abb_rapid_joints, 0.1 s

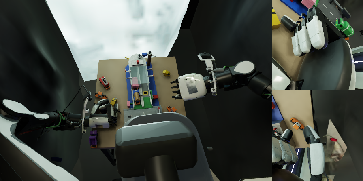R joints -16 -40 60 -106 62 -8, 367 -182 125, -25 0 -97, 5 -100 -1, 28, tips 43 100 66, 46 46 72, 22 75 5, 35 74 -9, 46 75 -28. L joints 70 -71 82 55 -78 129, 391 137 19, 65 -33 -68, -46 -89 -1, 33, tips 39 -103 73, 39 -44 75, 22 -73 14, 35 -74 -2, 50 -73 -16. Camera 22 43 765, 51 -3 -86, -4 -100 1
T_ROB_R: MoveAbsJ [-15.8,-39.9,60.1,-106.3,61.8,-8.3], vmax, fine, tool0;
T_ROB_R: g_MoveTo 27.7;
T_ROB_R: Set_thumb [43.3,99.8,65.7];
T_ROB_R: Set_index [45.7,46.5,71.7];
T_ROB_R: Set_middle [21.7,74.5,5.1];
T_ROB_R: Set_ring [34.9,74.4,-8.9];
T_ROB_R: Set_little [46.2,74.7,-28.1];
T_ROB_L: MoveAbsJ [70.0,-70.9,82.0,55.5,-78.3,129.3], vmax, fine, tool0;
T_ROB_L: g_MoveTo 32.7;
T_ROB_L: Set_thumb [38.8,-102.7,72.7];
T_ROB_L: Set_index [39.2,-44.3,74.6];
T_ROB_L: Set_middle [21.9,-73.2,13.7];
T_ROB_L: Set_ring [35.5,-73.9,-1.9];
T_ROB_L: Set_little [50.5,-73.2,-16.1];

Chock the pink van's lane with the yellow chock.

T_ROB_R: g_MoveTo 31.4;
T_ROB_R: Set_thumb [43.4,99.6,65.7];
T_ROB_R: Set_index [45.6,47.0,71.5];
T_ROB_L: MoveAbsJ [70.1,-71.9,83.1,55.4,-78.5,129.4], vmax, fine, tool0;
T_ROB_L: g_MoveTo 34.0;
T_ROB_L: Set_thumb [38.9,-102.5,72.7];
T_ROB_L: Set_index [39.2,-44.5,74.5];
